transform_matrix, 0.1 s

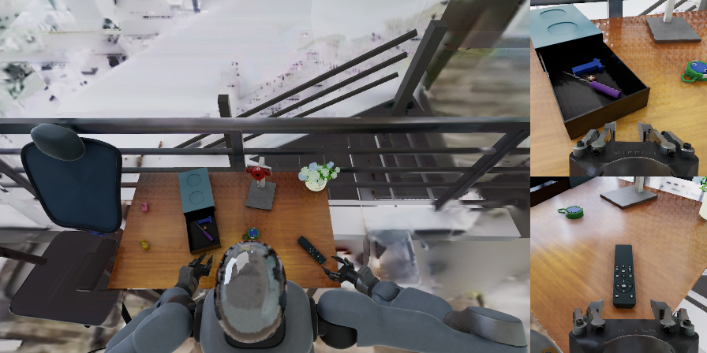R 265 -290 38, 58 51 -64, 66 -75 1, 65. L 302 230 33, 74 -19 -64, -25 -97 0, 31. Camera -94 -32 1268, 55 1 -84, -1 -100 -1
right matrix: 0.476 0.662 0.579 0.265 0.427 -0.750 0.505 -0.290 0.769 0.007 -0.640 0.038; gripper: 0.065
left matrix: 0.618 -0.254 0.744 0.302 -0.165 -0.967 -0.193 0.230 0.769 -0.004 -0.640 0.033; gripper: 0.031

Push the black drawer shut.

right matrix: 0.477 0.661 0.579 0.265 0.427 -0.750 0.505 -0.290 0.769 0.006 -0.640 0.038; gripper: 0.066
left matrix: 0.619 -0.255 0.742 0.303 -0.164 -0.967 -0.196 0.230 0.768 0.000 -0.641 0.027; gripper: 0.032
